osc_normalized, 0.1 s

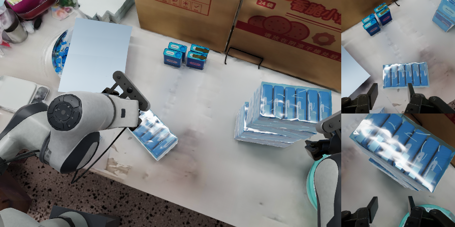R 442 -429 424, 29 12 -95, 63 -77 10, 53. L 429 115 394, 34 -17 -93, -61 -79 -8, 53. Camera 199 -55 1237, 27 6 -96, 21 -98 0

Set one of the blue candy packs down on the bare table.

[0.027, -0.022, 0.010, -0.007, 0.009, 0.052, -0.20, 0.023, -0.075, 0.005, 0.003, 0.003, -0.050, -0.20]
